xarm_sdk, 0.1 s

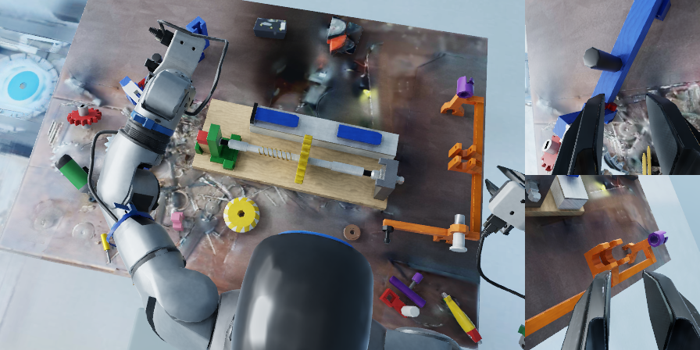R 287 -266 157, 72 46 -52, 69 -37 62, 23. L 391 283 103, 56 32 -76, -10 -89 -45, 29. Camera -1 41 859, 31 6 -95, 19 -98 0
right.set_servo_cartesian([287.1, -265.7, 157.0, 130.2, -35.7, 96.5])
right.set_gripper_position(237)
left.set_servo_cartesian([391.1, 282.7, 103.3, -149.7, -27.9, -21.5])
left.set_gripper_position(297)

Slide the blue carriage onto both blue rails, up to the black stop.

right.set_servo_cartesian([287.1, -265.6, 157.1, 130.2, -35.6, 96.6])
right.set_gripper_position(234)
left.set_servo_cartesian([398.0, 294.1, 111.3, -155.2, -37.8, -12.0])
left.set_gripper_position(306)
